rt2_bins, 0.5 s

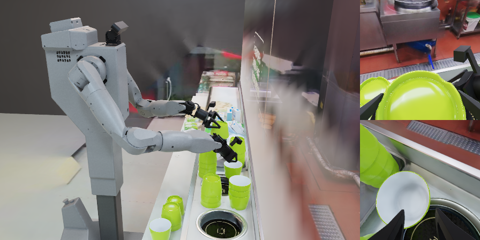R 759 -60 143, 50 51 -70, 53 -82 -22, 36. L 679 41 307, 90 -24 -37, -26 -97 -1, 82. Base. Camera 642 -1771 989, -10 93 -34, 99 11 0

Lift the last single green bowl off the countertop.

0 129 129 123 122 125 131 152 129 129 130 128 127 128 41 128 128 128
